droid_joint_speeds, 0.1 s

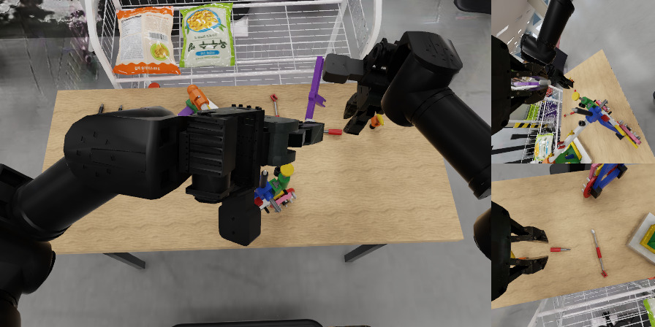R joints -64 -32 73 -57 4 30 74, 582 -252 59, 1 15 -99, 99 -15 -1, 31. L joints -53 26 -49 -117 -49 -36 -74, 436 -101 316, 46 -57 -68, 40 82 -41, 13. Camera 157 10 846, 38 -2 -92, -3 -100 0

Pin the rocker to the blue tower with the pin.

[0.00, 0.01, 0.00, 0.04, 0.00, -0.02, -0.01, 0.66, 0.00, 0.00, 0.00, 0.00, 0.00, 0.00, 0.00, 1.00]
